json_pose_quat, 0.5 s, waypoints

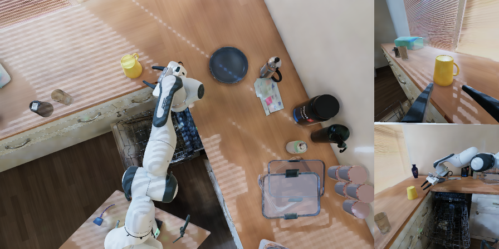R 771 288 82, 8 86 -50, 100 -9 0, 77. Camera 450 -66 1333, 12 5 -99, 38 -92 0
{"arm": {"position": [0.771, 0.288, 0.082], "rotation": [0.336, -0.640, -0.584, -0.370], "gripper": 0.077}}

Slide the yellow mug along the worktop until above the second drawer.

{"arm": {"position": [0.778, 0.338, 0.053], "rotation": [0.339, -0.643, -0.579, -0.369], "gripper": 0.078}}
